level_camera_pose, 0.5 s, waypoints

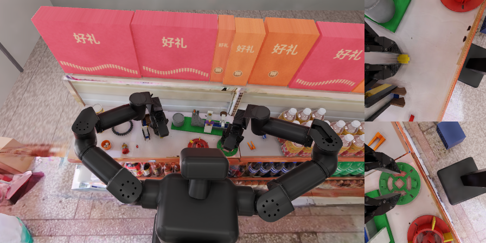R 266 1057 506, -1 100 -1, -90 0 44, 48. L -117 1073 591, 0 100 0, -95 0 -32, 21. Camera 1088, 1 85 53, 100 -1 0
R567764377499600499410500544048 L471768398500600500405500468021

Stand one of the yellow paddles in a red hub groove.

R567764377499600499410500544049 L475757396500600499406500467011
